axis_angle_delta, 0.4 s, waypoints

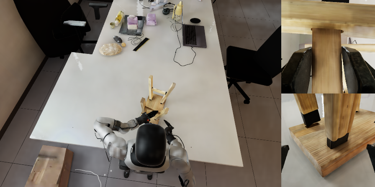R 231 -80 60, 79 60 -9, 60 -80 -2, 77. L 274 -45 149, 56 -83 3, 16 8 -98, 26. Camera -146 40 1057, 52 3 -86, 9 -100 3

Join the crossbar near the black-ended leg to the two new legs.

right position: 0.0 0.0 0.0; gripper: 7.8
left position: 0.0 0.0 -0.3; rotation: 0.36 0.93 -0.10 0.4; gripper: 0.0
